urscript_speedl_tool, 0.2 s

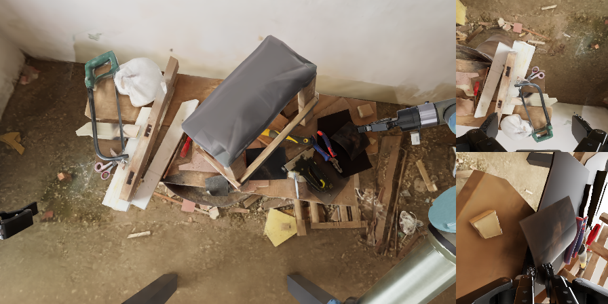R 487 939 346, -84 54 -4, -47 -77 -43, 14. L -437 560 40, 1 90 44, -100 1 1, 87. Camera 977, 0 96 27, 100 0 0

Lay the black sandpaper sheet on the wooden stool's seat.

speedl(in_tool([-0.013, 0.031, -0.021, 0.00, 0.00, 0.00]), a=5) # right
rq_move(255) # right
speedl(in_tool([0.000, 0.000, 0.000, 0.00, 0.00, 0.00]), a=5) # left
rq_move(1) # left
